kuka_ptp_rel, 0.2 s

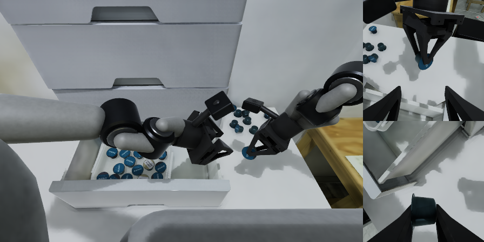R joints -61 77 -70 -130 72 51 -19, 347 -134 190, 0 48 -88, 74 -59 -32, 25. L joints -72 66 -94 -137 53 8 -7, 324 -40 254, 20 -82 -53, -97 -24 1, 52. Torso joints 587. Base. Camera 64 61 596, 70 0 -72, 0 -100 0

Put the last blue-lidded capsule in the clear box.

R: PTP_REL {A1 -0.77, A2 -1.49, A3 0.67, A4 2.82, A5 11.83, A6 3.11, A7 6.03}
R: GRIP(22.0)
L: PTP_REL {A1 0.95, A2 -2.97, A3 0.25, A4 0.80, A5 0.06, A6 -0.91, A7 2.72}
L: GRIP(52.6)
